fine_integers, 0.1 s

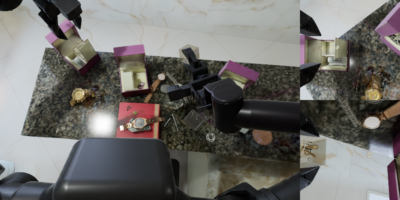R 521 -156 66, 82 26 -51, 44 28 85, 59. L 519 273 183, -1 1 -100, -80 59 1, 55. Camera 113 -52 761, 29 4 -96, 9 -100 -1
52061,-15569,6558,12143,19308,10002,5948,51945,27285,18270,14144,-28028,-175,5524

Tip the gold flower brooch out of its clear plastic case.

52111,-15758,5830,10216,19981,9016,5301,52344,27476,19232,14113,-28074,-137,5583
